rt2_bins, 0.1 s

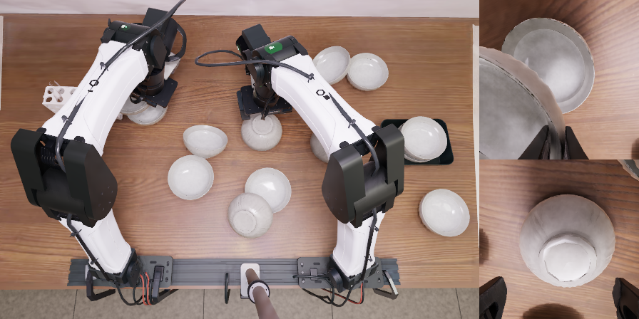R 381 -61 108, 7 3 -100, 20 -98 -1, 70. L 400 209 137, 12 27 -96, -34 -89 -29, 11. Camera 59 -4 785, 28 -1 -96, 1 -100 1

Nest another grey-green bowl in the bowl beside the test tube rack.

0 128 127 126 127 129 128 66 128 128 126 128 129 127 255
